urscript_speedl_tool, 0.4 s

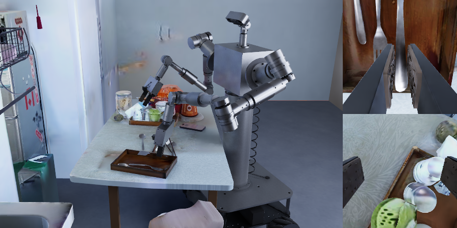R -175 693 2123, -53 83 -20, -35 0 94, 78. L -55 771 1560, -20 98 6, 30 0 95, 11. Camera 847, 0 34 94, 100 0 0

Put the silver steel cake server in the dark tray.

speedl(in_tool([0.000, 0.000, 0.000, 0.00, 0.00, 0.00]), a=5) # right
rq_move(0) # right
speedl(in_tool([-0.003, -0.001, 0.036, 0.00, 0.00, 0.00]), a=5) # left
rq_move(241) # left
